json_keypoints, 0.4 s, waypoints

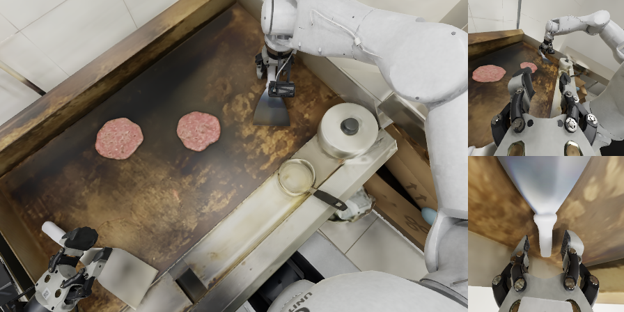R 539 -403 18, 4 -4 -100, 69 73 0, 65. L 424 189 242, 24 -97 -1, -90 -23 38, 49. Camera 277 -14 752, 19 -17 -97, -67 -74 0
{"right": {"points": [534.6, -398.3, 137.5, 510.1, -433.6, 17.7, 568.3, -371.8, 17.7]}, "left": {"points": [394.6, 305.8, 242.7, 392.9, 181.5, 254.8, 455.0, 197.4, 228.6]}}

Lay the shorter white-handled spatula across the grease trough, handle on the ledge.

{"right": {"points": [534.5, -398.3, 137.5, 529.0, -413.6, 17.7, 549.5, -391.6, 17.7]}, "left": {"points": [394.7, 306.0, 242.8, 392.6, 181.6, 255.1, 455.4, 197.6, 228.5]}}
